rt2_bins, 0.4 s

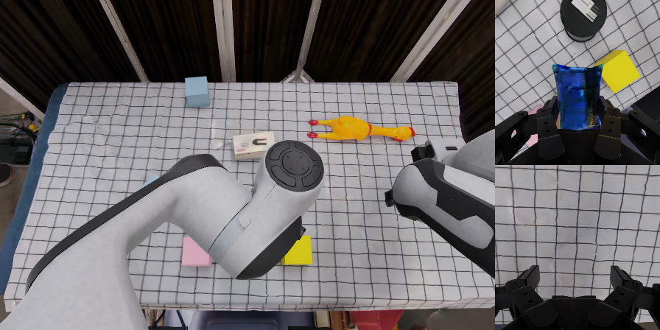R 400 -421 154, 0 0 -100, 1 -100 0, 85. L 340 -76 208, -2 1 -100, -58 -81 0, 46. Camera 223 -22 838, 37 -1 -93, 0 -100 1

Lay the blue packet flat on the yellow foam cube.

0 128 128 128 128 128 128 0 111 98 120 129 127 127 238
